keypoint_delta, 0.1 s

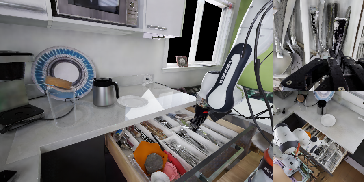R 358 423 659, -2 98 17, -84 8 -54, 10. Camera 378, 1 30 95, 100 -4 0

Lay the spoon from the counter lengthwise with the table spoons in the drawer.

R499530509493501498510500509
